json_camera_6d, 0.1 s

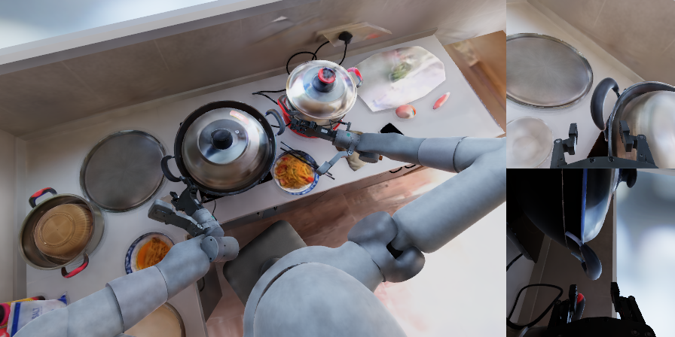R 145 -149 806, -94 -31 14, -9 -17 -98, 43. L -230 60 731, -60 -53 60, 55 -82 -18, 53. Camera 931, 0 -31 -95
{"right": {"position": [0.145, -0.149, 0.806], "rotation": [-0.333, 0.934, -0.132, -0.090, -0.171, -0.981], "gripper": 0.043}, "left": {"position": [-0.230, 0.060, 0.731], "rotation": [-0.583, -0.223, -0.781, 0.550, -0.816, -0.177], "gripper": 0.053}}

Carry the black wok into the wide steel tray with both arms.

{"right": {"position": [0.139, -0.149, 0.807], "rotation": [-0.333, 0.933, -0.135, -0.091, -0.174, -0.980], "gripper": 0.044}, "left": {"position": [-0.233, 0.057, 0.734], "rotation": [-0.583, -0.223, -0.781, 0.549, -0.817, -0.176], "gripper": 0.052}}
